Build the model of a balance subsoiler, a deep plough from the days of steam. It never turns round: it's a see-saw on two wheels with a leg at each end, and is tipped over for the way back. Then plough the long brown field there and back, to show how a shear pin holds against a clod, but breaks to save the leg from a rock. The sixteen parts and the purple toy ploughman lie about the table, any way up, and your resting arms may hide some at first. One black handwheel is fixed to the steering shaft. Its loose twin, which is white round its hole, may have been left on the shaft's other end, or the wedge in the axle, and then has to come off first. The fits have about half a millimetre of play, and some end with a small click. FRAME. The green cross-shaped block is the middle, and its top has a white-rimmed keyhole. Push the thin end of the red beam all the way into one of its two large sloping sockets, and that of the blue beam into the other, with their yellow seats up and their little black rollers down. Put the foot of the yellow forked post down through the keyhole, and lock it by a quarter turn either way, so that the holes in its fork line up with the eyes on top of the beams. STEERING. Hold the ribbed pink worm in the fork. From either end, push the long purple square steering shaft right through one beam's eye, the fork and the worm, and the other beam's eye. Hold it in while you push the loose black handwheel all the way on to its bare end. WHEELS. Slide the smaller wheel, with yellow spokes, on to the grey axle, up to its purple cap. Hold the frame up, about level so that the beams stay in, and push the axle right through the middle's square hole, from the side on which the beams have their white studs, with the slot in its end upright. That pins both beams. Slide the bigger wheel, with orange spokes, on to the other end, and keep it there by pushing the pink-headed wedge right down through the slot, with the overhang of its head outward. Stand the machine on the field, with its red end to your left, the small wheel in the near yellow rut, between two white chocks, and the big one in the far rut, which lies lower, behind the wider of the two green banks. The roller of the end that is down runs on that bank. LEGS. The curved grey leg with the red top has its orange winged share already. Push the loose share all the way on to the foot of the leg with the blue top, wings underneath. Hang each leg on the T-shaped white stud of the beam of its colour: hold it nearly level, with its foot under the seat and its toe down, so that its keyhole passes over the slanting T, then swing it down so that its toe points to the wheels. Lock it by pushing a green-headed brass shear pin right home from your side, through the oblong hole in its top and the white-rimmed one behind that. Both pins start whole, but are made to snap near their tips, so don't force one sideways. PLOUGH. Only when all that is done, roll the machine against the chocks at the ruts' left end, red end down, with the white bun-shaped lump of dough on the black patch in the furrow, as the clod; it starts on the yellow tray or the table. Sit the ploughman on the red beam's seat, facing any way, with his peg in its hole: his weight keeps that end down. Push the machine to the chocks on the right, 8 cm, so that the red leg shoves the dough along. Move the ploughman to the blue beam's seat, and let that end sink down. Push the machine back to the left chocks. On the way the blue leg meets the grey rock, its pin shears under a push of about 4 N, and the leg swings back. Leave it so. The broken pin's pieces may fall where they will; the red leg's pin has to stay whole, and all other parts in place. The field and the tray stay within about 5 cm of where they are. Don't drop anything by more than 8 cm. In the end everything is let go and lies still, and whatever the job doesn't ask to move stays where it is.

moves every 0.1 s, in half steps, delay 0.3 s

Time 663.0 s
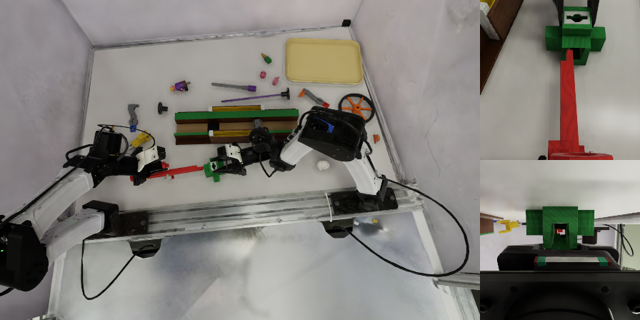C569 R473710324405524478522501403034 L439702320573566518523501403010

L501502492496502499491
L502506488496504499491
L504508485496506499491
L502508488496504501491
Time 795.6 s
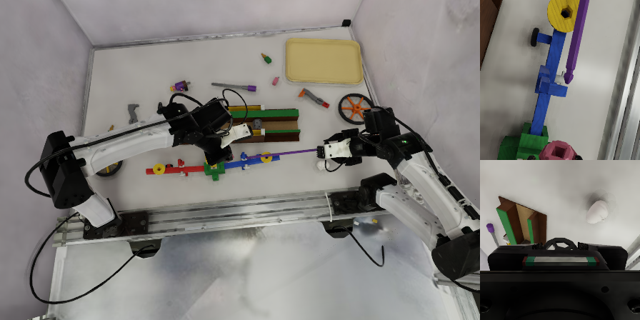C569 R565696335446580527515540410045 L490688324541591499531484406023

R501496508
R501496506
R501496504
R501496504
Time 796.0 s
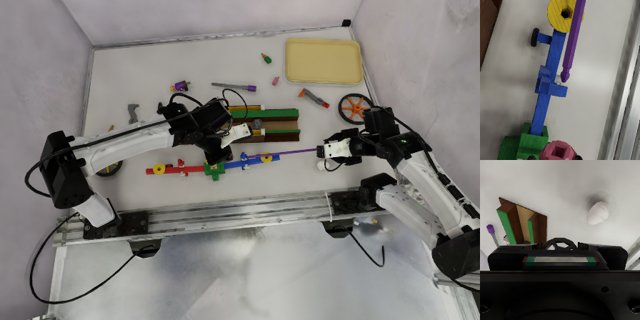C569 R565696336446580528514541410045 L490688324541591499531484406023

R500496502
R500496502
R500496502
R500496502
R500496502
R500496502
R500496502
R500496502
R498496502
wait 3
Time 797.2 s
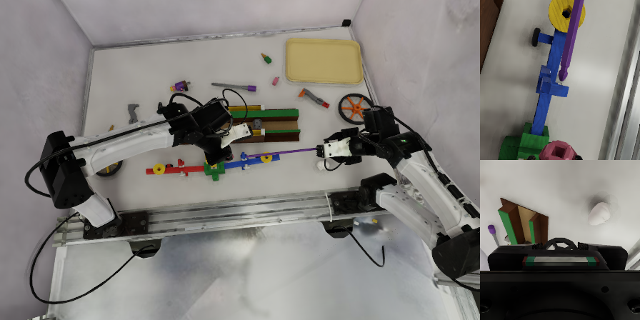C569 R565696336446580528514541410045 L490688324541591499531485406023

hold
R501500504
R501498506
R501498506
R499498504
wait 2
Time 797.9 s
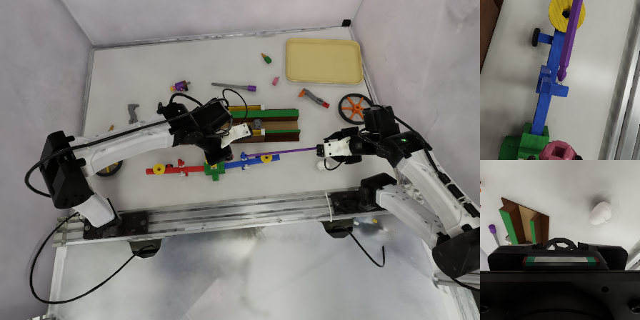C569 R565695337446580528514541410045 L490688324541591499531485406023

hold
R500506498500500500490
R499510494498502498490
R499516490
R498518488496504497490
R494522487494504497490
R492526485492502497490
